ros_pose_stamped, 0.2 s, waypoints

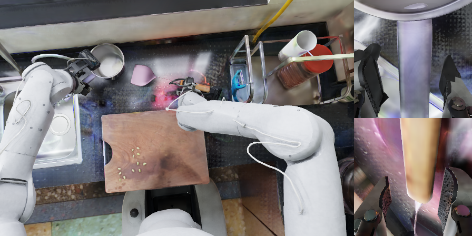R 522 -113 30, 59 -5 -80, -75 32 -57, 47. L 558 279 64, 26 -6 -96, -77 -61 -17, 51. Camera 301 -33 889, 10 -3 -99, -11 -99 2
right_pose: {position: {x: 0.5217, y: -0.1125, z: 0.0298}, orientation: {x: -0.549, y: 0.776, z: -0.200, w: 0.240}}
right_gripper: {position: 0.0469}
left_pose: {position: {x: 0.5583, y: 0.2794, z: 0.0637}, orientation: {x: -0.887, y: 0.440, z: -0.134, w: 0.030}}
left_gripper: {position: 0.0511}

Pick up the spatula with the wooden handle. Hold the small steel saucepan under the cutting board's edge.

right_pose: {position: {x: 0.5215, y: -0.1125, z: 0.0295}, orientation: {x: -0.549, y: 0.776, z: -0.200, w: 0.239}}
right_gripper: {position: 0.0462}
left_pose: {position: {x: 0.5562, y: 0.2792, z: 0.0607}, orientation: {x: -0.888, y: 0.441, z: -0.131, w: 0.030}}
left_gripper: {position: 0.0501}
